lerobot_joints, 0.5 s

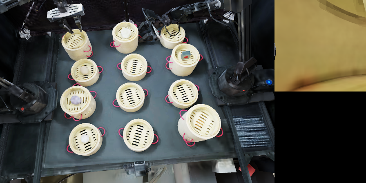R joints -58 36 11 -95 -54 50, 326 -51 31, -14 86 -50, -99 -17 -1, 41. L joints 57 3 12 -7 73 -37, 288 245 157, -5 -12 -99, -8 99 -11, 32. Camera -290 -3 778, 37 -2 -93, -8 -100 -2
{"right_j1.pos": -57.7, "right_j2.pos": 36.1, "right_j3.pos": 11.1, "right_j4.pos": -95.2, "right_j5.pos": -54.0, "right_j6.pos": 49.5, "right_grip.pos": 67, "left_j1.pos": 57.3, "left_j2.pos": 3.1, "left_j3.pos": 12.2, "left_j4.pos": -7.5, "left_j5.pos": 73.2, "left_j6.pos": -36.5, "left_grip.pos": 52}

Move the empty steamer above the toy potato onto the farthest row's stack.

{"right_j1.pos": -57.7, "right_j2.pos": 36.1, "right_j3.pos": 11.1, "right_j4.pos": -95.2, "right_j5.pos": -54.0, "right_j6.pos": 49.5, "right_grip.pos": 0, "left_j1.pos": 68.2, "left_j2.pos": -5.8, "left_j3.pos": 28.9, "left_j4.pos": -6.6, "left_j5.pos": 64.0, "left_j6.pos": -25.3, "left_grip.pos": 53}
